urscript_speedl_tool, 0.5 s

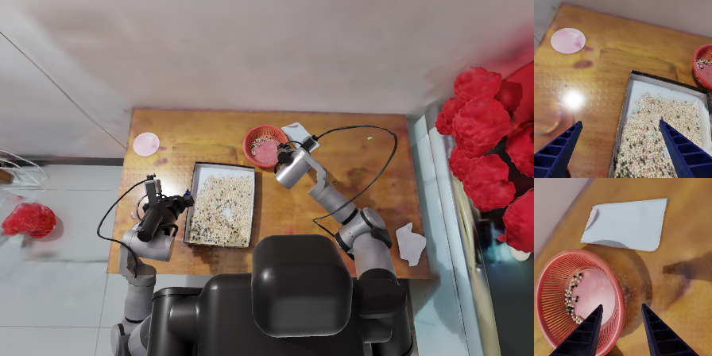R 95 1141 455, 4 85 53, 68 36 -63, 45. L -298 1032 278, -1 69 72, 98 -14 15, 91. Camera 1231, 1 95 31, 100 -1 0

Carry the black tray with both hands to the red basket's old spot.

speedl(in_tool([-0.051, -0.022, -0.043, 0.06, -0.11, -0.31]), a=5) # right
rq_move(141) # right
speedl(in_tool([-0.048, 0.001, 0.015, 0.32, -0.23, -0.53]), a=5) # left
rq_move(63) # left
